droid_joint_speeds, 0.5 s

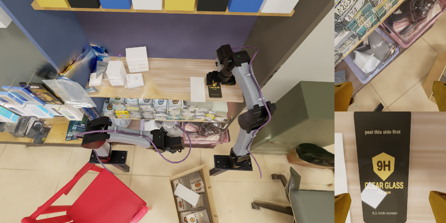R joints 19 110 123 -90 3 16, 372 -244 741, 23 2 -97, 5 -100 -1, 88. L joints -86 99 66 -39 -30 -39, 106 3 582, 51 -23 -83, -63 -76 -18, 90. Camera -187 8 1464, 46 2 -89, 5 -100 0

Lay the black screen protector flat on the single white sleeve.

[0.00, -0.01, -0.01, 0.01, 0.00, 0.00, 0.05, 0.23, -0.13, 0.20, -0.36, -0.13, -0.19, 0.03]
